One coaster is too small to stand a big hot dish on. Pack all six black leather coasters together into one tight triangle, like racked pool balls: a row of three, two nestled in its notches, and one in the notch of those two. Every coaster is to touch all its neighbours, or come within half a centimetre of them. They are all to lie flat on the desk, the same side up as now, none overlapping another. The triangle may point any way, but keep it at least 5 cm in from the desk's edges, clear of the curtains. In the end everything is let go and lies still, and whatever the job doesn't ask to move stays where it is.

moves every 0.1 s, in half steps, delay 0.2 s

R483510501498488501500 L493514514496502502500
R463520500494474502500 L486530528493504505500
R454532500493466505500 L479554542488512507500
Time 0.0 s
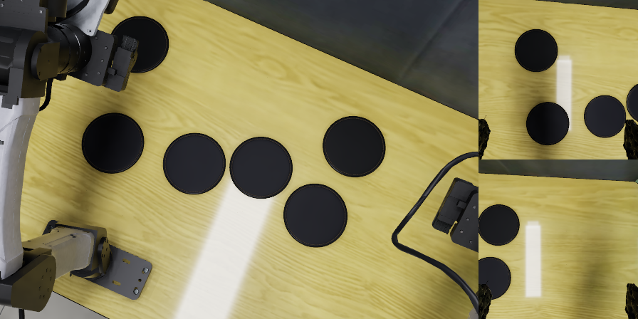C578 R578691276519588543592499462094 L452695333519590538592497462094

R445532504493458505500 L475570548486518508500
R445526504496458506500 L478568544486522508500
R445526504498458505500 L481568543489528505500
R446528501498458505500 L483568542491532504500
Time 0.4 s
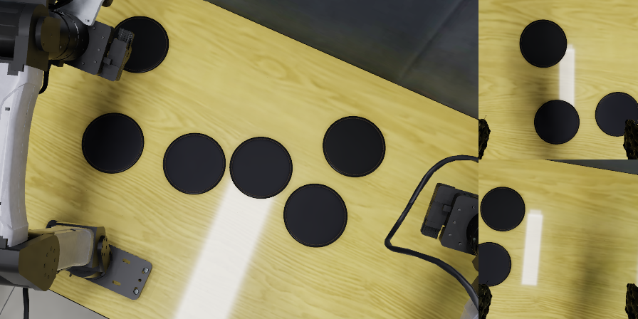C578 R574696277512591540597499475094 L447704338515594530591498460094

R445532499496456506500 L483574542491534504500
R449532502497456503500 L484578539489536505500
R449534502497456503500 L485580537489538505500
R451534502497458503500 L484580533488538503500
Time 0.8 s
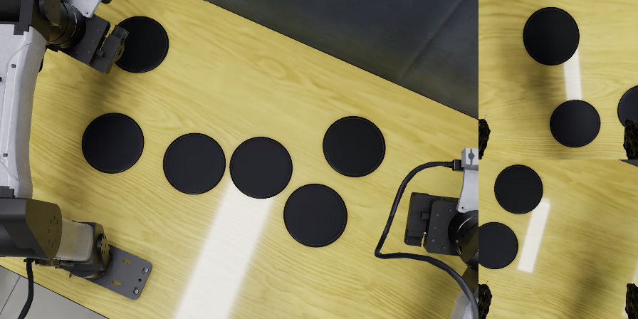C578 R567704276502594535600500495094 L443717345513597520585499447094

R453534503498458501500 L484582529488538503500
R453536503498456501500 L483584527489540505500
R455536502498458501500 L485582522489538505500
R458538498498458501500 L484584518490538507500
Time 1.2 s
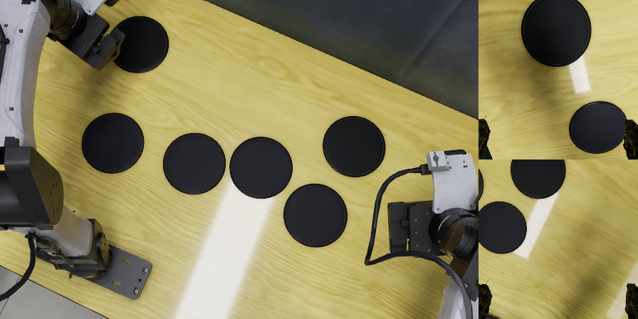C578 R562711276496596529599500514094 L440730350513599511575498434094

R458542498498458501500 L480588515489538509500
R460540498498460501500 L479582511489536511500
R461548499494460501500 L484586509488538514500
R462558499491458499500 L488590507489542515500
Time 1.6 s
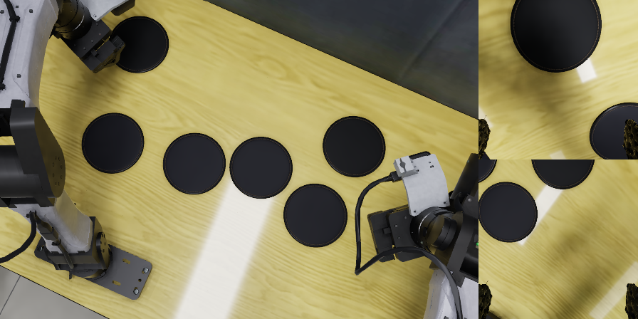C578 R557719275492597523595501532094 L438743353510599504563497422094

R469558498491462499500 L493582503490538513500
R472568495488458497500 L491576504493538514500
R473576494487454495500 L492568506495538513500
R478558494489464496500 L494548502496530511500
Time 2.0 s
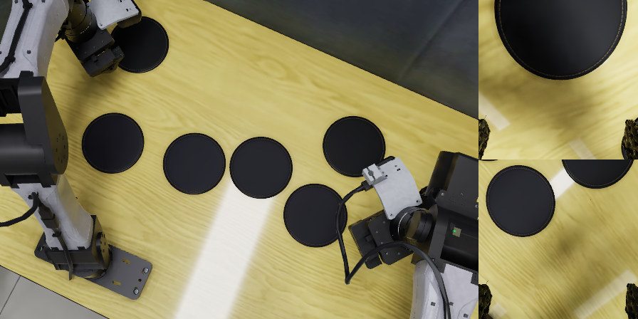C578 R553727274489598517588502547094 L436754354505600500552497415094

R480562493491462493500 L496540500495522509500
R482566493490458491500 L495532498497518508500
R481560491491464493500 L498526494496514506500
R485568489488464492500 L500528489493510505500
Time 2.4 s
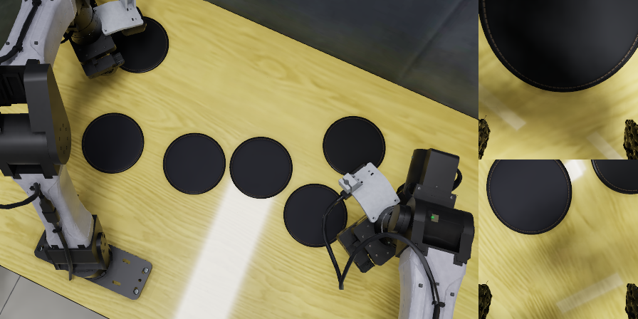C578 R549739273490599509576502565094 L435759357501600502542501409094

R488570492492462491500 L502528488493508503500
R487566490490466491500 L503528486492506501500
R491562493492468491500 L502528484490506502500
R496552500495470489500 L504524483490506502500
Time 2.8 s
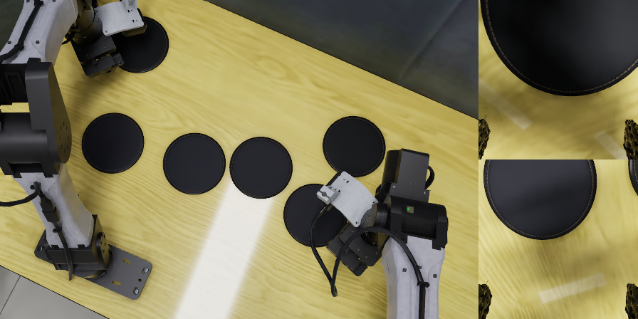C578 R547748272493600503566502575094 L435760358500600503541502409094

R497550497496472491500 L504524483490506502500
R496540495495478493500 L504522483490506502500
R498534496496482495500 L504520483490506502500
R497528497496486495500 L503518481490506502500
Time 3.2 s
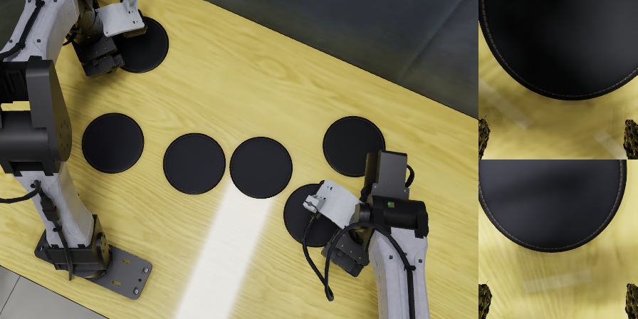C578 R547755273498600502556500583094 L435761358500600503541502409094

R498528494494488496500 L503518481492506501500
R496522491495490498500 L503516481489506500500
R495522489493492499500 L504514483492504501500
R494522487494494501500 L502508488494502501500
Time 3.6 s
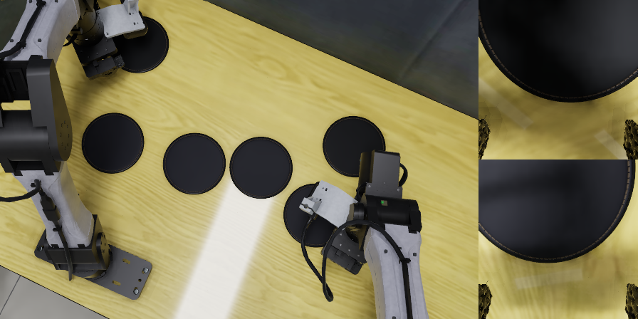C578 R547758274500600503552497585094 L435763357500600501540501408094

R494520485492494501500 L501500491
R495520483492496501500 L499500492
R494518485492496501500 L499500492
R493516483492496501500 L499500492
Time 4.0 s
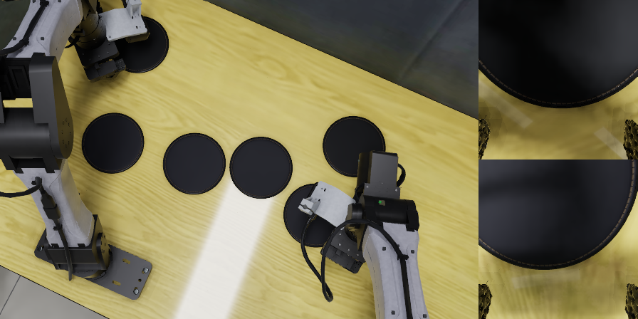C578 R547760274501600504552497586094 L436764357500600500539500408094

R495514483492496501500 L499500492
R494510481492496501500 L499500494
R494510481492496501500 L499500494
R494510481492496501500
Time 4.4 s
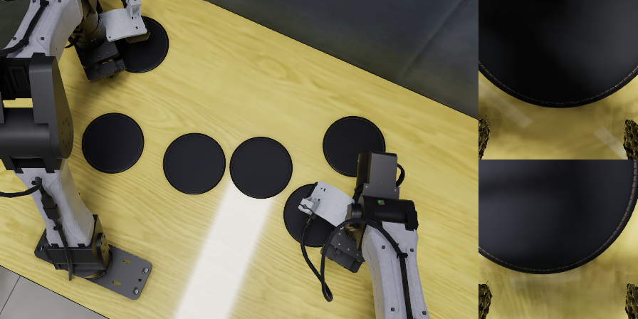C578 R547761275501600504551496586094 L436764356500600499539500408094

R494508481492496501500
R494506485492496501500
R495504489494498501500
R497504488
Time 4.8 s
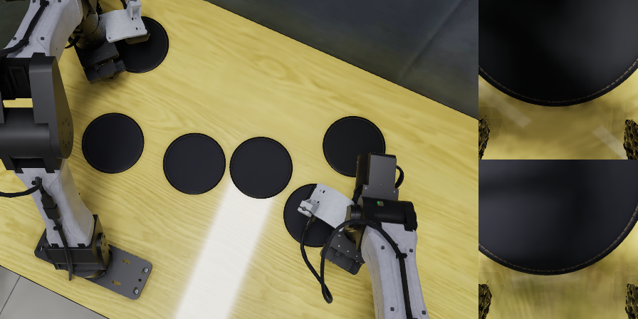C578 R547762274501600502550498586094 L436764356500600499539499408094

R498500490
R498500490
R499500492
R499500494
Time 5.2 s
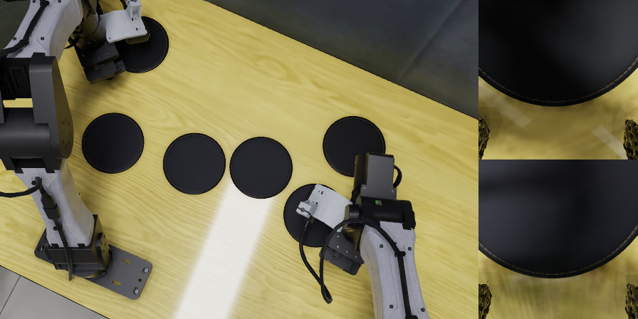C578 R547762273501600502550498587094 L436764355500600499539499408094

R500500496
hold
hold
hold
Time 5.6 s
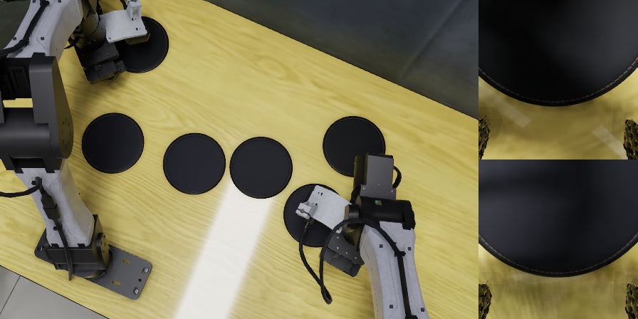C578 R547762273500600500550499587094 L436764355500600498539499408094

hold
R500504500 L499504503
R500510500 L499508503
R501512502 L501512502
R501514506 L501516502
R500512511 L500516504
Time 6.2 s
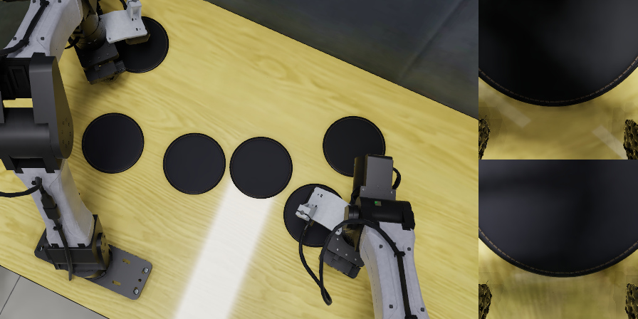C578 R546763271500600499550501587094 L436764355500600498539498408094

R502512514 L499516509
R502514514506500499500 L499516513
R502516514506500499500 L501516517
R502516514506500499500 L501516517
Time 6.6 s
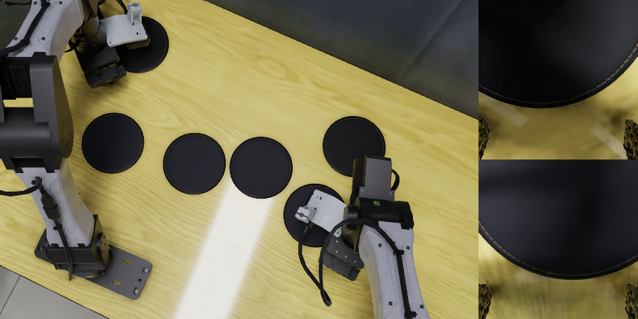C578 R546764271500600497550502587094 L436765353500600496539497408094

R501516513 L501516517
R501516513 L498516516
R501516513 L499516518
R501516513 L501516517
R501516513 L501516517
R501516513 L501516517
R501516513 L500516515
R501516513 L500516515
R501516513 L500516515
R501516513 L501516517
R501516513 L501516517
R501516513 L500516515
R502492525511500500500 L499484529513500499500
R503470538517500499500 L500452541522500499500
R507462532513502501500 L500448535517500499500
R509454527511504500500 L499446529513500501500
R510464524509504501500 L499456529509500501500
R508478518504504500500 L501470523506502499500
R507492517 L503482523
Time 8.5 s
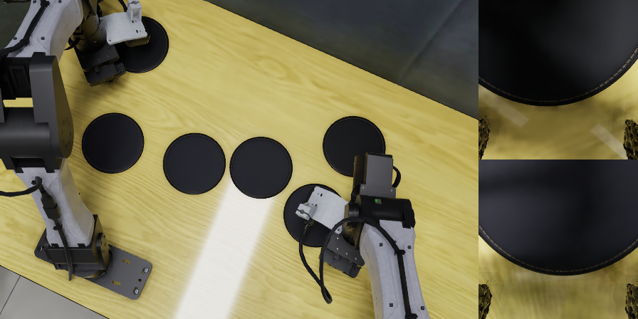C578 R547761272500600499550501587094 L436764355500600497539497408094

R508492518 L503490518504502500500
R502496521504500500500 L508494518
R496498521504498500500 L512496519504504500500
R494498522504496500500 L515498520504506500500
R493496525506496499500 L517500519504506500500
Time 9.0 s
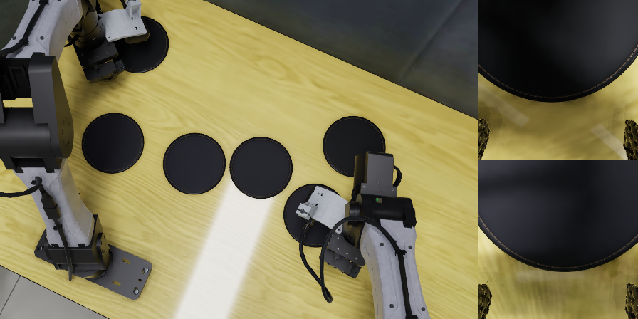C578 R547762271500600497550503587094 L436763355500600497538497408094

R491496525509494501500 L515500520504506500500
R494494527509496501500 L513498520504504500500
R498494525509498501500 L509496522506502499500
R499494524509498501500 L507494521506502499500
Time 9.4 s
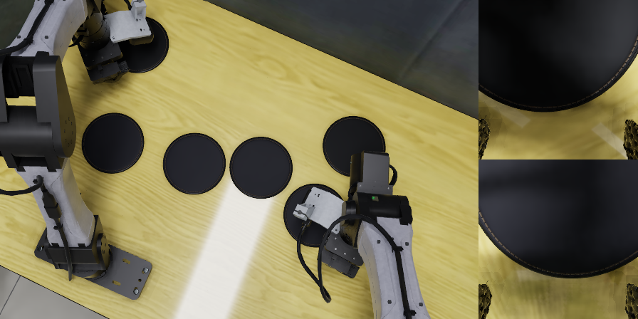C578 R545762271500600496548503588094 L438764355499600496537497407094

R499494524509498501500 L505492522506502499500
R499494524509498501500 L505492522506502499500
R499494524509498501500 L505492522506502499500
R499494524509500501500 L504494520506502499500
R499494522509500501500 L504496515
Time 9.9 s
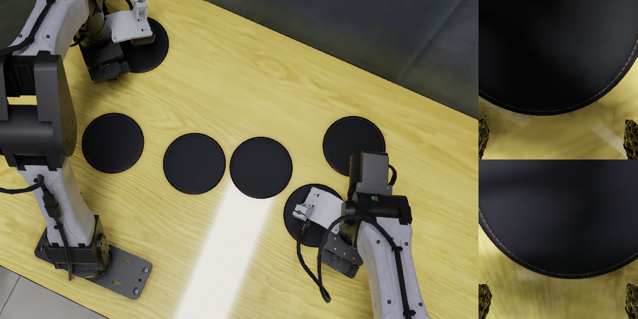C578 R545762272500600497548503588094 L438764356499600497536497407094

R500496520506500499500 L502498510
R498498512 L501500508
R499500507 L501500506
L500500504
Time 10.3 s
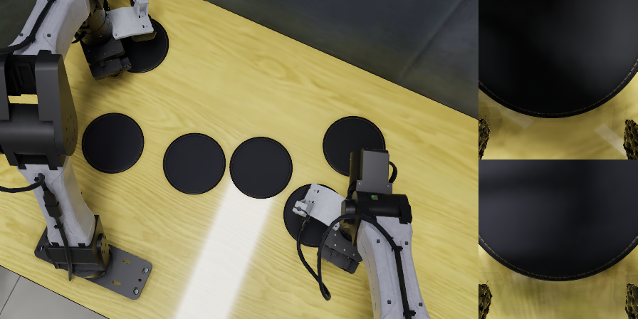C578 R545761274501600500548500588094 L438763357499600498536498407094

L500500504
L500500504
L500500504
hold
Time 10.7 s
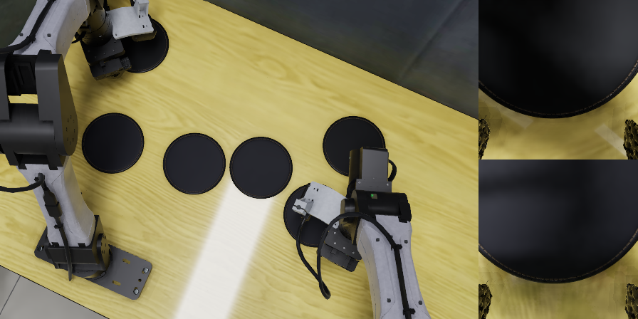C578 R545761275501600500547500588094 L438763357499600498536498407094

hold
hold
hold
hold
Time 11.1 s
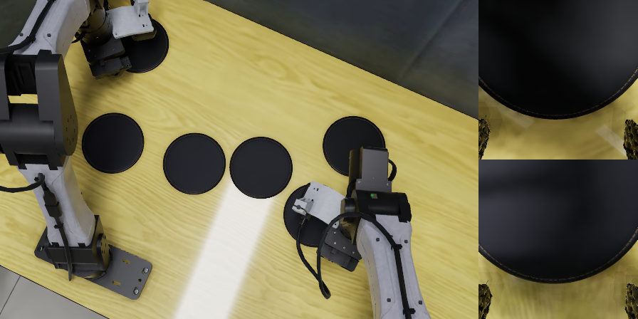C578 R545762275501600500547500588094 L438763358500600499536499407094

R499504498 L502504499
R499510498 L504508498500498500500
R497512499500498500500 L504512498
R498514496 L505514496498496501500
R498512494 L504516494
R499512492 L503514492496496500500
R499512487 L502512490
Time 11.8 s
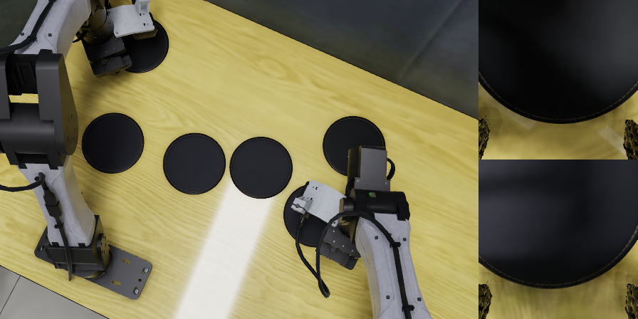C578 R545762276501600502547498588094 L439764359500600500535500406094

R501512487 L501508491
R501510487 L501508491
R500510485 L501506491
R500510485 L501506491
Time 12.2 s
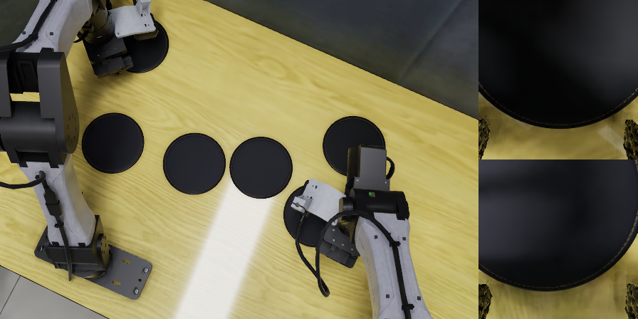C578 R545762276501600502547498588094 L439765358500600500535500406094

R500508489 L501506491
R500504496 L501506491
L501506491
L501506491
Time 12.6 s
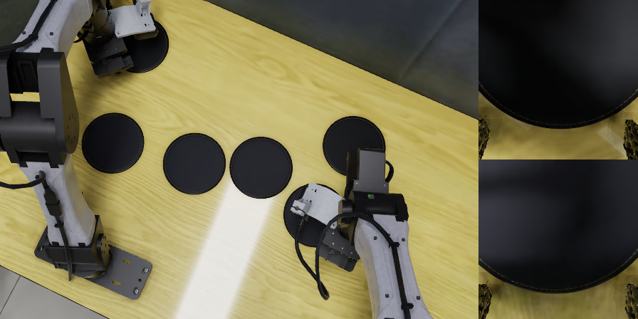C578 R545763275501600500547499588094 L439765358500600500536500407094

L499506492
L499504494
hold
hold
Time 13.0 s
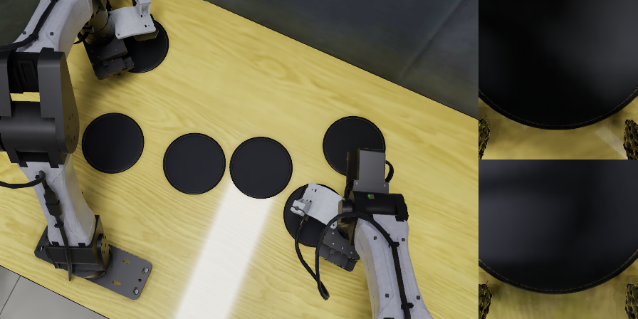C578 R545764275501600500547499588094 L439765358500600498537499407094

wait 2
L506500499500508500500
L513500499500516500500
L522500499500528500500
L526498500500538500500
L530498498500544500500
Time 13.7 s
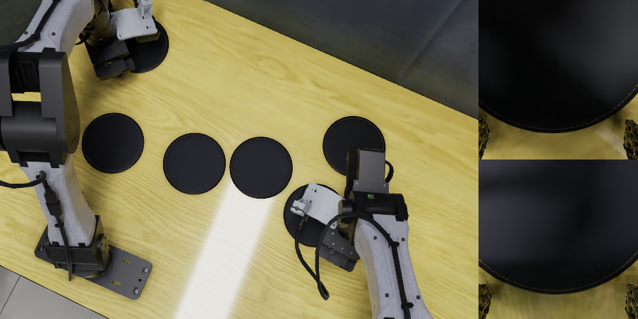C578 R545764275501600500547499588094 L441765357499600498533498406094

L532498497500550500500
L533498497500554500500
L537498495500556500500
L537498495500556500500
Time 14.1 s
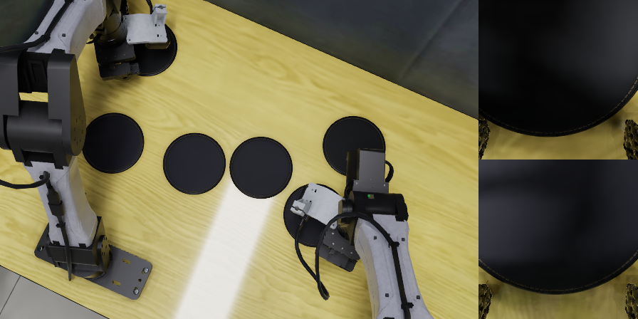C578 R545764275501600500547499588094 L446765357498600499514499401094

L536500493499558498500
L534500492499556498500
L529498492499552498500
L525498493499544498500
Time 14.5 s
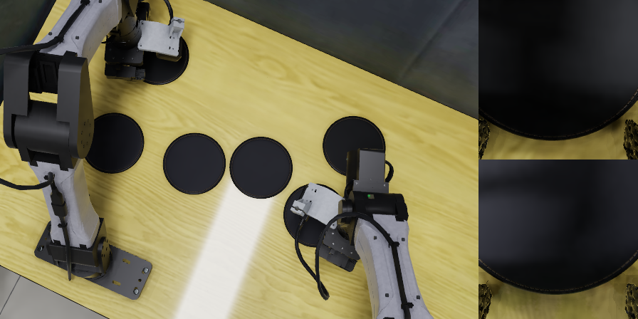C578 R545764275501600500547499588094 L451765356498600499488499401094

L522498495499538498500
L519498494499534498500
L519498494499534498500
L515498496499526498500
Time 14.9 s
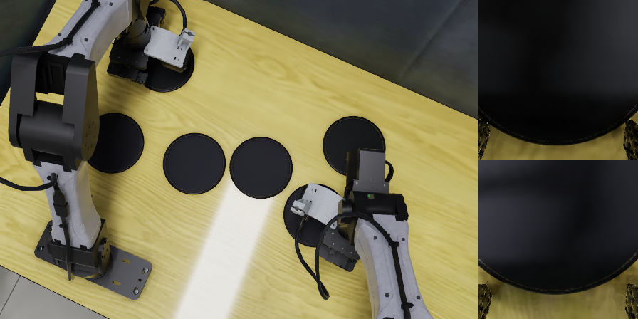C578 R545764275501600500547499588094 L455766356497600499469499405094

L515498496499526498500
L515498496499524498500
L513498494499520498500
L511498495498516496500
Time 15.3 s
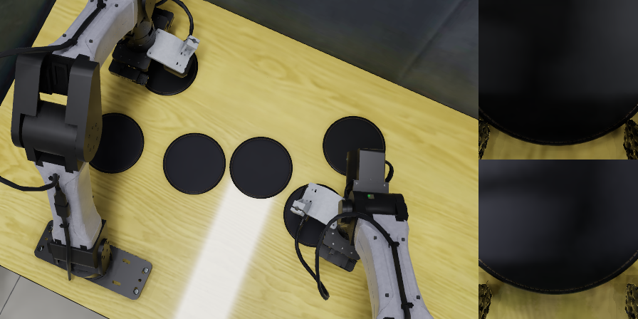C578 R545764275501600500547499588094 L457766355497600500462499408094

L507498497498512496500
L506498498498510496500
L505498496498508496500
L505498496498506496500
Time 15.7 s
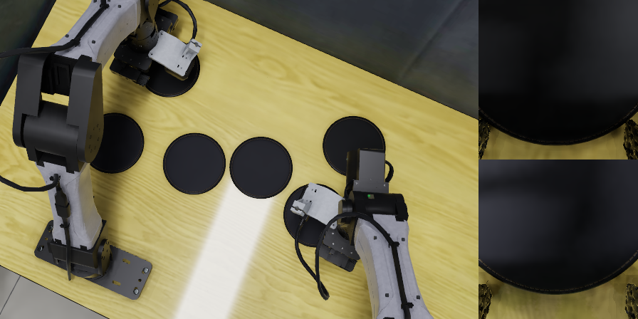C578 R545764275501600500547499588094 L458766355497600500458498409094

L506498498498506496500
L506498498
L505498496
L503498497
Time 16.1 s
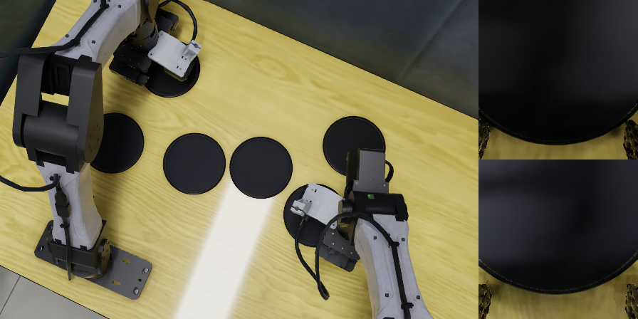C578 R545764275501600500547499588094 L458766355497600500455498411094

L503498497
hold
hold
hold
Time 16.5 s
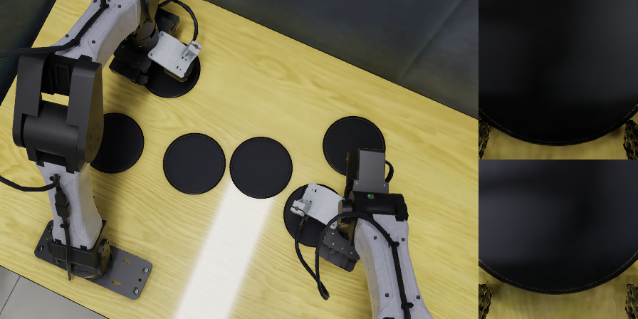C578 R545764275501600500547499588094 L458766355498600500454499411094

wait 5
R493500499500492500500 L484498503501492502500
R488500498500482500500 L469498504501486502500
R478500501500468500500 L464496507501484502500
R470498502500456500500 L464496507501482502500
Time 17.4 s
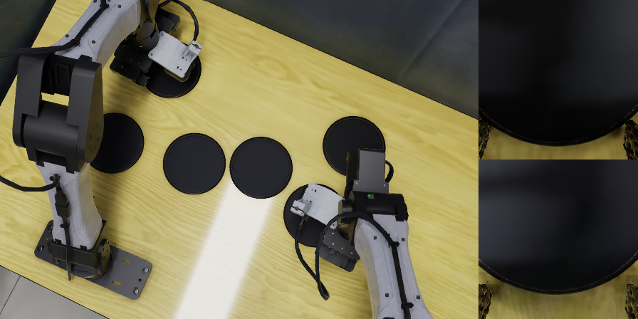C578 R545764275501600500545500589094 L458766355499600499455499411094

R468498501500452500500 L474466515507486501500
R470498500500452500500 L485438522513490499500
R474498500500460500500 L491422525515492500500
R471498499501456502500 L514416522516480497500
